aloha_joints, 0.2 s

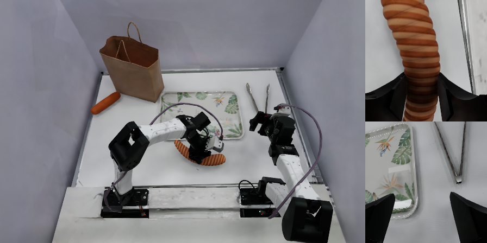R joints -8 51 23 4 -8 11, 306 -316 144, 91 2 -41, -8 -97 -22, 83. L joints -53 109 75 -42 34 44, 166 -39 62, -34 -50 -80, -94 25 24, 42. Camera -162 32 969, 50 1 -87, -1 -100 -2
[-0.928, 1.910, 1.317, -0.736, 0.587, 0.761, 0.51, -0.141, 0.885, 0.404, 0.068, -0.147, 0.188, 1.00]

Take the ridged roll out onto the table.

[-0.943, 1.932, 1.291, -0.624, 0.598, 0.714, 0.38, -0.141, 0.885, 0.404, 0.068, -0.147, 0.188, 1.00]
